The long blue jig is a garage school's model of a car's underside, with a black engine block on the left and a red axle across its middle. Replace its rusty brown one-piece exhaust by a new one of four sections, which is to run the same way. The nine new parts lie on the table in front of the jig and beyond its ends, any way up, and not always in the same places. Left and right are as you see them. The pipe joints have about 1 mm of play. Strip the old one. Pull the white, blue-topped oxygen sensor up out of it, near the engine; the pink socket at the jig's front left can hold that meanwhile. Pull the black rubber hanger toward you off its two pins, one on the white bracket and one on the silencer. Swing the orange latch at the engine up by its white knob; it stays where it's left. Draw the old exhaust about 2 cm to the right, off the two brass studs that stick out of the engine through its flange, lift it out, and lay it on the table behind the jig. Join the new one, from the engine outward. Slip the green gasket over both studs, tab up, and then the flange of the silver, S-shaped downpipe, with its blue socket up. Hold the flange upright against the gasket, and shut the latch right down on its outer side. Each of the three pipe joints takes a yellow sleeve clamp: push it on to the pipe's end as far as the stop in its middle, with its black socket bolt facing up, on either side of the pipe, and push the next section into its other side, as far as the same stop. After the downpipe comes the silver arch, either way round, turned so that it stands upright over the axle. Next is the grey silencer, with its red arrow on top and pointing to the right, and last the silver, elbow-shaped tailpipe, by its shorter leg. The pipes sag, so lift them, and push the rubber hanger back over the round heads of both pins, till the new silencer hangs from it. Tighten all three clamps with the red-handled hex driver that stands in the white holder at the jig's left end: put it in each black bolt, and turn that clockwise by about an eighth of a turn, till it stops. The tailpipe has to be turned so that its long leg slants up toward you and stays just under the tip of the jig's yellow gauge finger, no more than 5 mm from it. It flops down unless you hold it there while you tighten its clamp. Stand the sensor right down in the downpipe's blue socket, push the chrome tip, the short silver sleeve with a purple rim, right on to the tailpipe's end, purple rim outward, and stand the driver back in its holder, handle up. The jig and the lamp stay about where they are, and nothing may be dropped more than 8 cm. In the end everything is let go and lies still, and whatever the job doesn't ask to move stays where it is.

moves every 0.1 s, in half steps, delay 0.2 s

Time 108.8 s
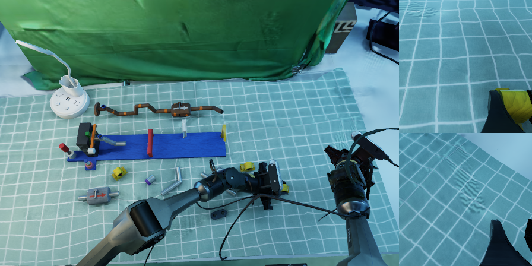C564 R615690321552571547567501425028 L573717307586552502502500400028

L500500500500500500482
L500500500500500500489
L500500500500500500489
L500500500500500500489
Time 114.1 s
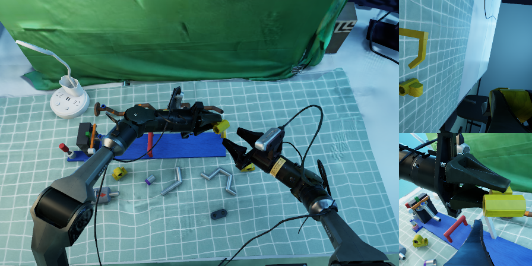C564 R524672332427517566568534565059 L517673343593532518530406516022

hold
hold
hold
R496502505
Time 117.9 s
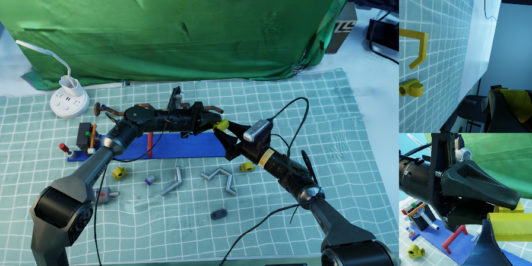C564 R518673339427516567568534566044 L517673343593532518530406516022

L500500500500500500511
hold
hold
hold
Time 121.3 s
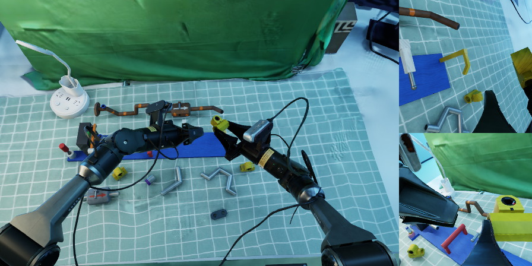C564 R518673339427516567568533566044 L501673334570557543571436471035

R496502498505496497490 L479506491562512539500
R493504493510492493490 L480502492562514539500
R481506484524484483490 L481500491564516538500
R470510475536476474490 L483498490564518538500
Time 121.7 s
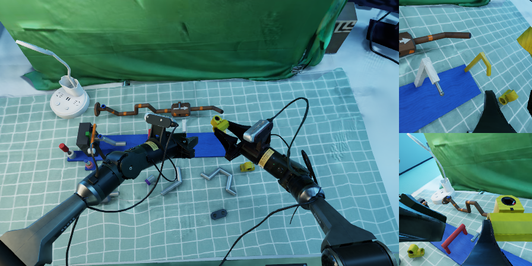C564 R518673339427516567568532566044 L496676331560557556579466449035

R461514469545470467490 L483498487564522535500
R456518465552466465490 L485496486563524533500
R456518465555466463490 L484496484565526532500
R456516465555464463490 L484494484564528531500
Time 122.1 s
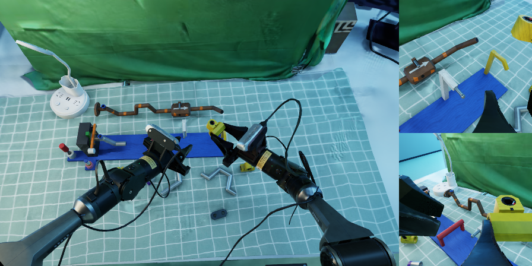C564 R514674335422514561562507578044 L492677328556550566575503434035

R456516463555464463490 L486494481563532529500
R456516463555464463490 L488494479561532527500
R456512465556464465490 L486494478563536526500
R455510468556466465490 L485494476562538524500
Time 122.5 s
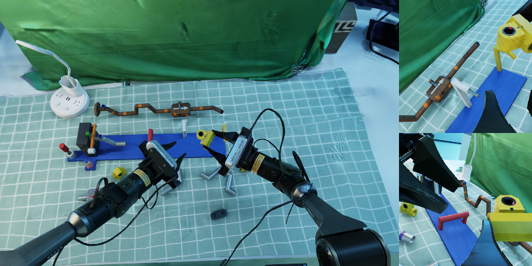C564 R507677330415516550544472585044 L489679324559540570559539429035

R455510468556466465490 L485496472558542522505
R458512469556466465490 L485498466557544521505
R459514470555466463490 L488500462550544518500
R461518474555468463490 L489502461545544515500
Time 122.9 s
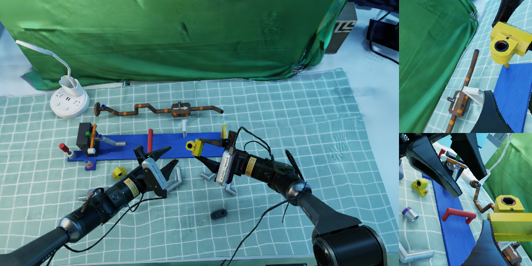C564 R500679324410520539521441578044 L484680321568528568536568436040

R464518477550470464490 L493502466534540510500
R469516481545474467490 L496504471526534506500
R478512486534480476490 L501506477515526504500
R485508493524486483490 L504508482508518501500
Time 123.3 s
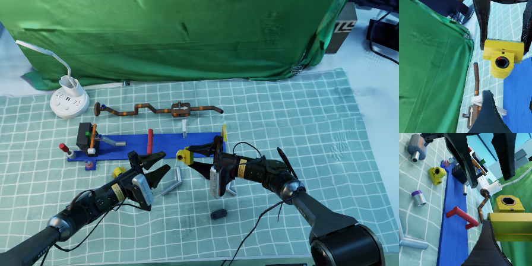C564 R495681319409528530495420560044 L481680316579520559517584448040

R492504499516492491490 L506506488502512499500
R496500501509496496490 L506506491499508496500
R497500502506498498490 L507506493497506495500
R498500504 L506506495497504495500
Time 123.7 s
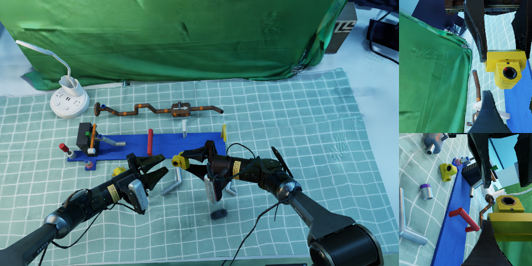C564 R493682318409531527486415551044 L481680315582519554512587451040

R501500504 L506506495495504496500
R501500504 L506506495495504496500
L505504497
L503502498
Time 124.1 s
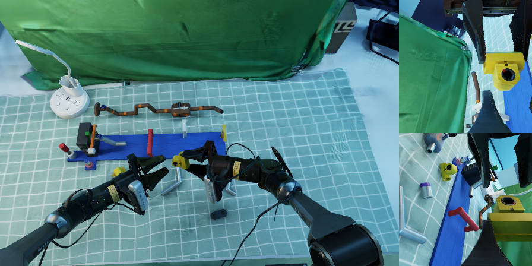C564 R493682318409531527486415550044 L481681314583519553512586451040

hold
hold
hold
hold
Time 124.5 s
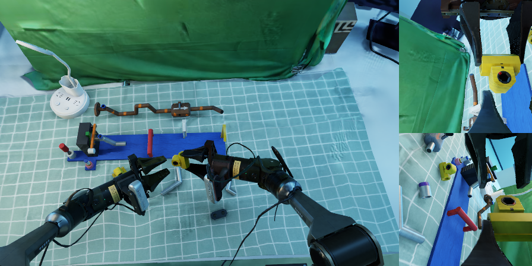C564 R493682318409531527486414550044 L481681314583518552513585449040

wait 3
L508500504
L513500508502498499500
L519502513
L523500518
L521498519
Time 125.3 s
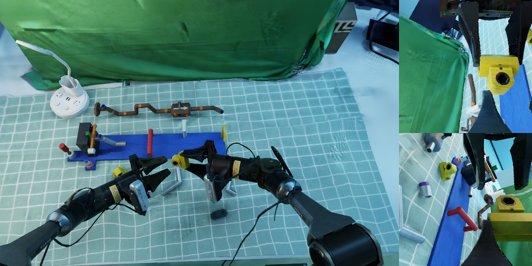C564 R493682318409531527486415550044 L483682314583518552513585449040

L514498517
L513500515503498500500
L515500514
L518500514
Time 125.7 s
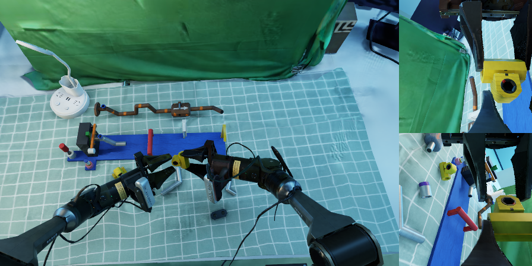C564 R493682318409531527486415550044 L485682316583518552514585449040

L513498511
L510498510
L509498509
L506498508503498500493
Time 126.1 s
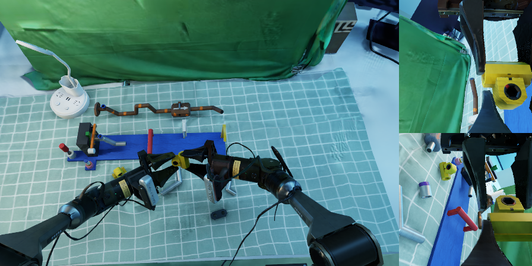C564 R493682318409531527486415550044 L487682318583517552515585449040

L505498506503498500493
L503498505
L502496503
L502496503
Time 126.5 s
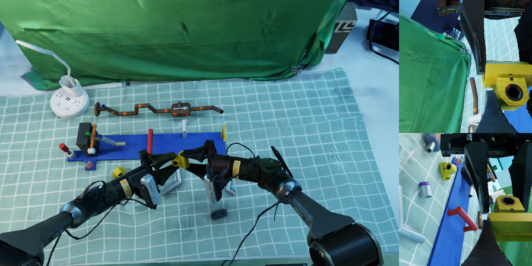C564 R493682318409531527486415550044 L488683318583517553515585449034

L502496503
L502498503501498502495
L501500502501498502495
hold
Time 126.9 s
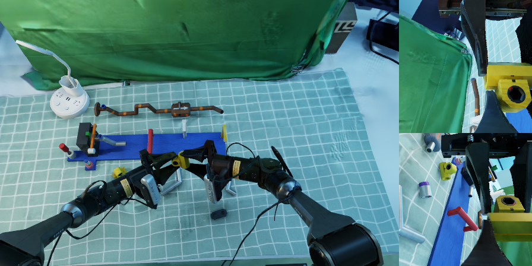C564 R493682318409531527486415550044 L488682318583517553515585450032

hold
hold
hold
L499500498500500500482
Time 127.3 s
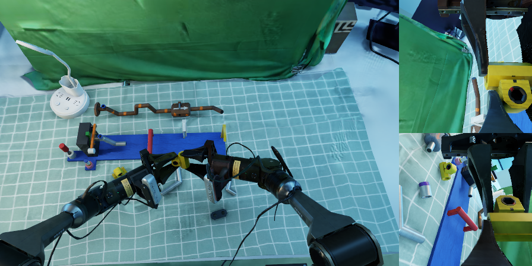C564 R493682318409531527486415550044 L488683319583517554515586450030

L499498498500500500482
L500500500500500500488
L500500500500500500488
L500500500500500500488
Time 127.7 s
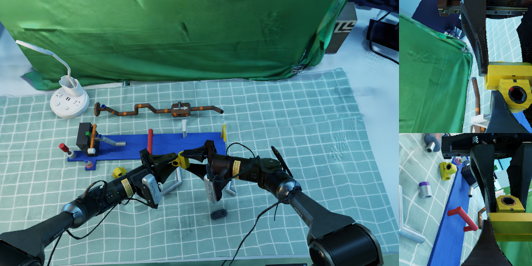C564 R493682318409531527486415550044 L488683319583517554515586450024

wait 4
R500500500500500500515
R500498500500500500515
R500498500500500500510
hold
hold
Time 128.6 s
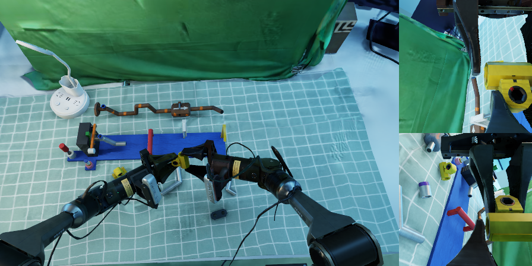C564 R492682318409531527486414550057 L488683319582517554515586450024

hold
R510498497
R519494496
R529492492
R531486488
R528486485
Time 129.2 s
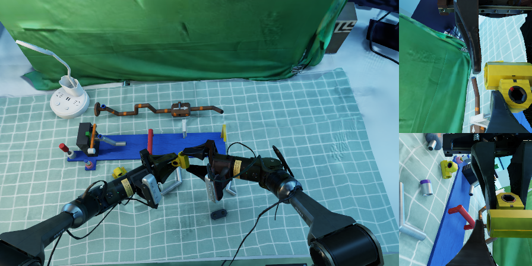C564 R494682319409532528485414550057 L488683319582517554515586450024

R526488484
R521490485
R518492484
R518492484
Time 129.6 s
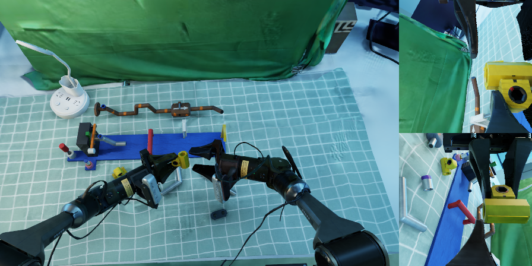C564 R498681318409532528485414549057 L488683319582517554515586450024

R518490484
R517492486
R511494487
R506496488
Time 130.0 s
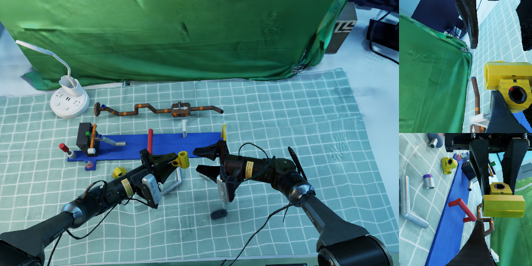C564 R501680317409532528485414549057 L488683319582517554515586450024

R503496490
R503496490
R501496492
R501498494
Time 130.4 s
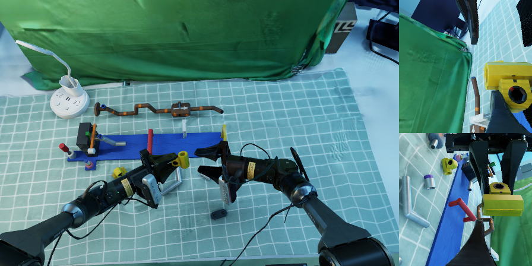C564 R502679316409531527486414550057 L488683319582517554515586450024

hold
hold
hold
hold
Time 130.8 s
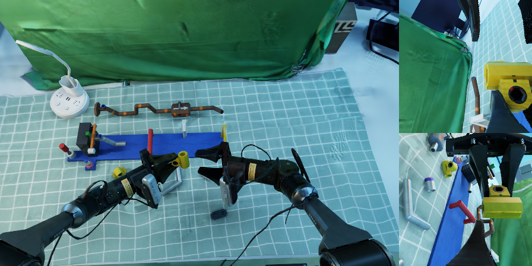C564 R502679315409531527486415550057 L488683319582517554515585450024

R493502507502506499500 L483496497495494496490
R483504514505514497500 L468496496493488493490
R467510533510530490500 L436494497481474484490
R454514553516542484500 L413494499473462480490
R447518567512552476500 L399498504466450473490
R445522574506556471500 L397504507463446472490
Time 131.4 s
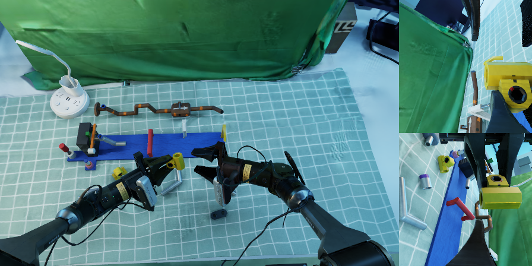C564 R497680319413532538489413548057 L481682317578517561525580446024

R442522576493554470507 L402516514460444472490
R442528574481550470507 L408524517459442470490
R443530565469540473512 L418530520459442470490
R449532556459532478509 L425536522459442470490
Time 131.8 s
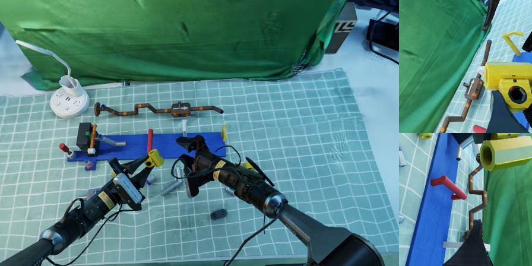C564 R486682330433544560489414550063 L466683319559519578553563444024

R464526536468518486505 L452526515473462480490
R464526528463510490508 L460532519473462480490
R457526529458508496508 L463540524470458479490
R448524535451502501511 L465554533463450475490
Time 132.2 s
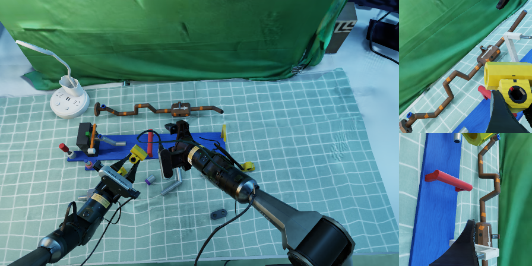C564 R480685338447559560492426566075 L456687322541526588576544452024

R448524535447496506507 L468564541460446472490
R452524532449486512509 L478570545460446472490
R451522525453480517507 L487572547460448472490
R455520520458476520508 L498572546464452474490
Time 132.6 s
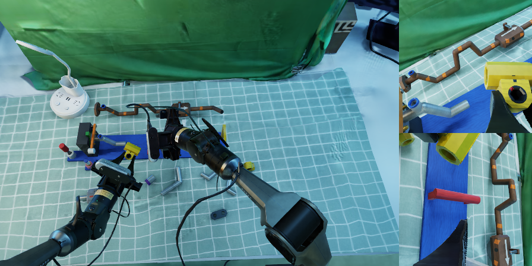C564 R472688345445571544496445584087 L450696328519540590593523471024

R457516516465472523505 L504572544465456476490
R463512510474472521505 L511562536472466481490
R467508506480474520500 L514552529477474485490
R474506501486478515500 L514540522483484487490
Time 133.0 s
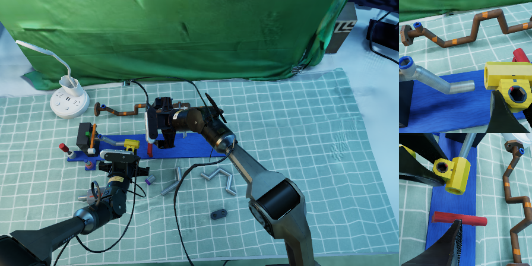C564 R465691350431570521492464593096 L449708336500555583600504497024

R479504498489482513500 L513534518487490492490
R485502493494484509500 L505528511491494494490
R487502492496488508500 L496526508493498497490
R491502491498490504500 L491520504
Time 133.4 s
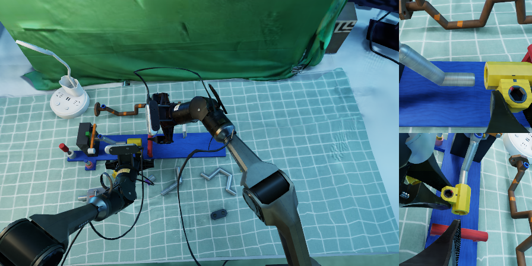C564 R463691351426566514489468594097 L450712338496560580600500505024

R491500491498492501500 L491516504
R494502492498492501500 L496512501
R494502492498494501500 L498514497
R495504494 L500512497
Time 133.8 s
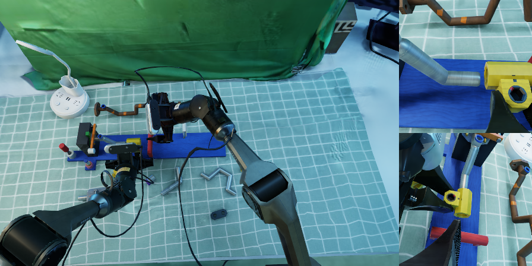C564 R462691351425565512487468594097 L449714339495560580600500506024

R498502497 L500512497
L500512497
L502512496
L502510496
